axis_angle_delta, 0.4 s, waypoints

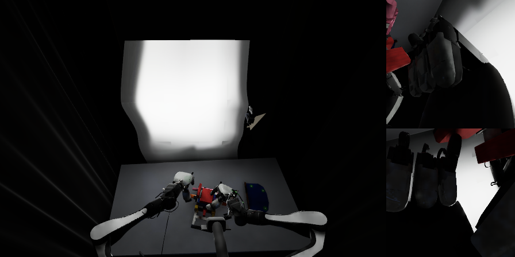R 386 -47 176, 17 84 -51, -92 32 22, 70, tips 27 124 77, 31 27 84, 25 75 10, 40 75 -2, 55 74 -17. L 438 67 188, -14 -71 -69, 98 -19 -1, 83, tips 29 -130 72, 32 -21 77, 16 -73 11, 31 -72 -3, 44 -72 -18. Camera -56 55 1193, 70 -2 -71, -4 -100 -2

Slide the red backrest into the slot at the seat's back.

right position: -6.1 4.3 -0.8; rotation: 0.73 0.67 -0.14 18.1; gripper: 3.0; thumb: 0.3 -1.7 -0.1; index: 0.2 1.5 -0.2
left position: 0.0 0.0 0.0; gripper: 8.9; thumb: 0.0 0.1 0.0; index: 0.0 0.0 0.0; ring: 0.0 0.0 0.0
